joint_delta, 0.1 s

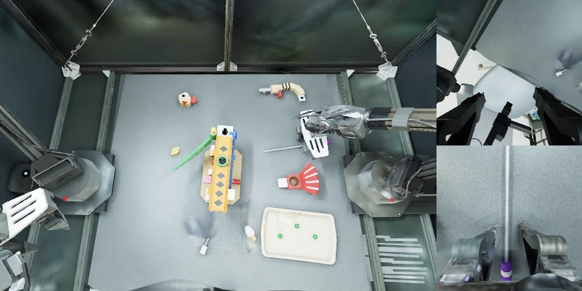R joints -32 -1 48 0 44 140, 134 -246 17, 1 -2 -100, 99 17 0, 25. L joints -56 -39 18 0 92 -2, -158 356 315, -25 -18 -95, 58 -81 0, 56. Camera -146 29 828, 32 1 -95, 1 -100 0

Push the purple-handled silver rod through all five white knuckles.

R502507499501502495498 L500500500500500500501
